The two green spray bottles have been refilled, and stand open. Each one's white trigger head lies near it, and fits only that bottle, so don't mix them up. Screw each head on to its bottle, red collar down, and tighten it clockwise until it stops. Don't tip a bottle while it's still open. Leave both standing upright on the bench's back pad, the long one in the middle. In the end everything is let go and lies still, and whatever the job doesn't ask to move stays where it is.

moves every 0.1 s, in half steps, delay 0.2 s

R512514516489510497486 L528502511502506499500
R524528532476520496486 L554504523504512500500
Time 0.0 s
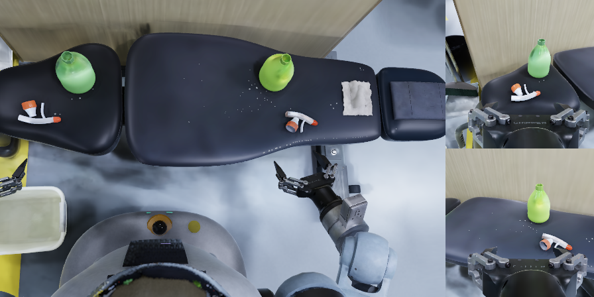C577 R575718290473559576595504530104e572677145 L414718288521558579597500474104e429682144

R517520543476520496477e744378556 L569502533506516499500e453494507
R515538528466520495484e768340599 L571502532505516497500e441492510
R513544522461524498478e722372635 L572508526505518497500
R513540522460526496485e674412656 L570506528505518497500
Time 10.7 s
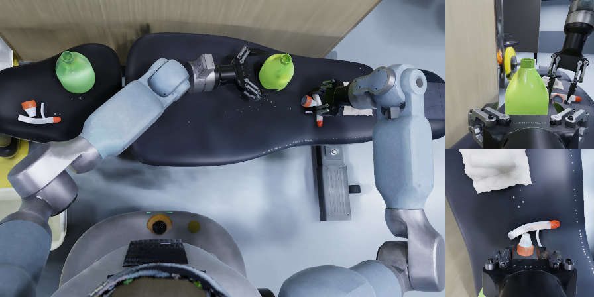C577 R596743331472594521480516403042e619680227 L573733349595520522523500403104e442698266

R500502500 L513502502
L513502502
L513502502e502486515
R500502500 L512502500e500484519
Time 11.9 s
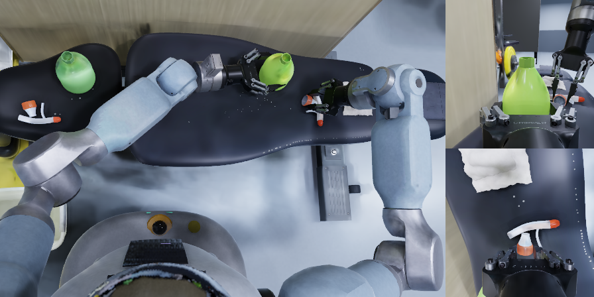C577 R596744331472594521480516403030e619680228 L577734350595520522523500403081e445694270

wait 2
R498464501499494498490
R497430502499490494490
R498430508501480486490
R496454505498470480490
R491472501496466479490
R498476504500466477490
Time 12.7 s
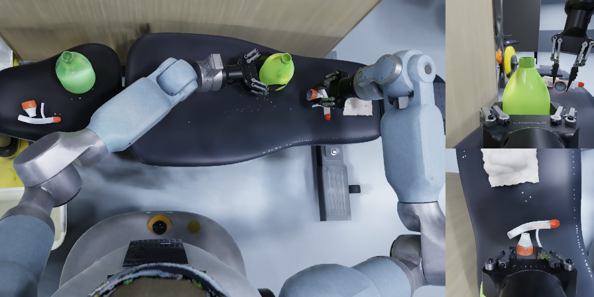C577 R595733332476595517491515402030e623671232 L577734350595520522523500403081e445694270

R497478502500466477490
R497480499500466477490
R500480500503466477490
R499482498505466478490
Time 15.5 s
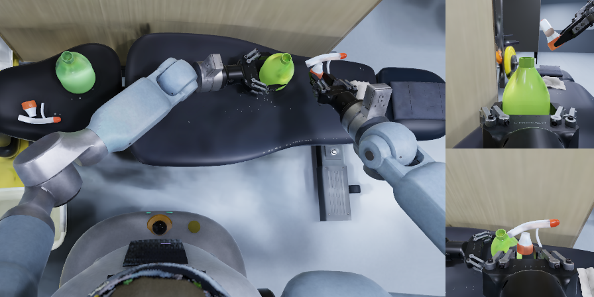C577 R588706339481564574598506520030e636617210 L577734350595520522523500403081e445694270

R498492508518468503490
R502494511516470504490
R498492515519470507490
R497494514517470509490
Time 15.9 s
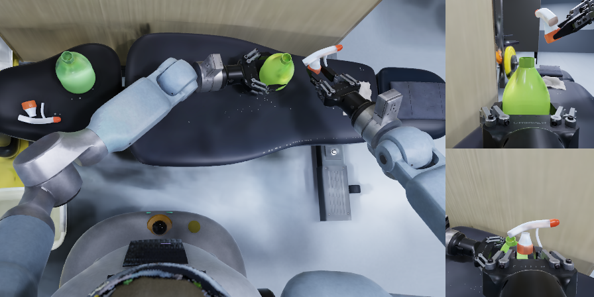C577 R585703341460552576590503544030e636616210 L577734350595520522523500403081e445694270

R498496515517470509490
R497494518517468509490
R496496521516468511490
R496492524517470513490
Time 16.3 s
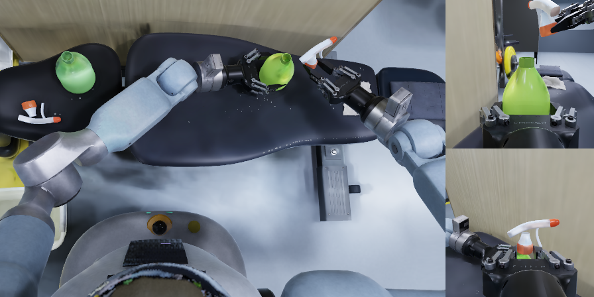C577 R581701343439539569576502565030e636623214 L577734350595520522523500403081e445694270

R495498522515470514490
R497500523514470512490
R498504524515470514490
R496504524514472515490e465606566
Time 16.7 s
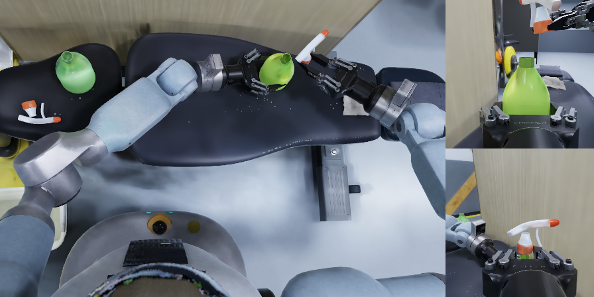C577 R576700345420525554556501583030e635638224 L577734350595520522523500403081e445694270

R494514525511476514490e457600568
R497518523508482514490
R503514517504490507490
R505510516
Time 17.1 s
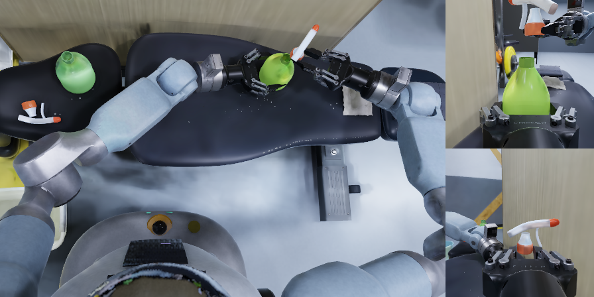C577 R572702347407511536536499593030e629657236 L577734350595520522523500403081e445694270

R502510511
R491514505501498502490
R493512504
R496512505
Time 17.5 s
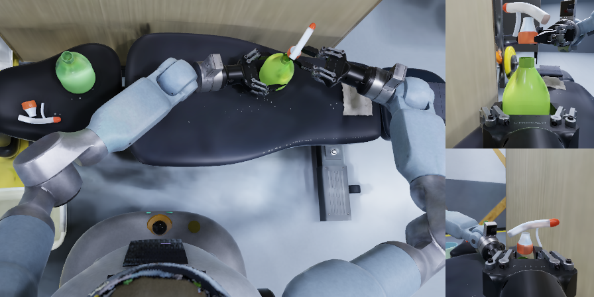C577 R572704349406508533533498594030e625662242 L577734350595520522523500403081e445694270

R497510502
R494512501500498500490
R495510503
R499506503
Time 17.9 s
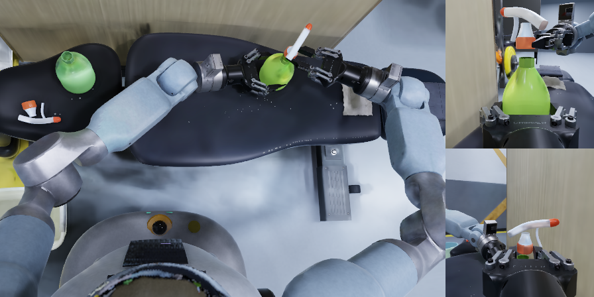C577 R571706350406508533533498595030e624664244 L577734350595520522523500403081e445694270

hold
hold
hold
hold
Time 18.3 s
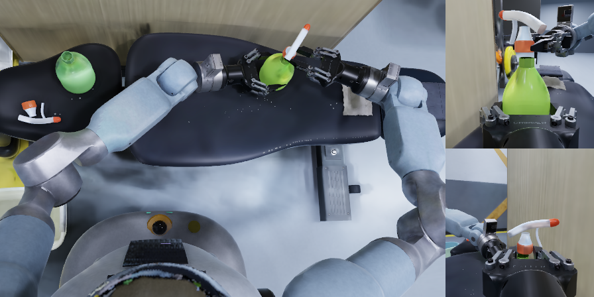C577 R570707350406508532532498595030e623665245 L577734350595520522523500403081e445694270

R500502496
R499502494498500497490
R500506493
R503508493
R500514496 Le491488512
R499516498 Le490486515
R499518498
